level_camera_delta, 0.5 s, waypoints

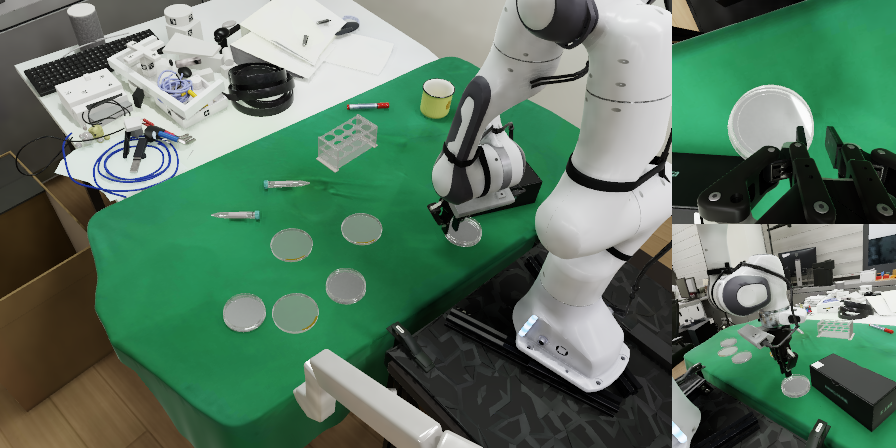R 286 1012 926, 0 100 0, -95 0 -33, 25. Camera 1053, 1 74 68, 100 -1 0

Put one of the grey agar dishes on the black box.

R501518503499500500499
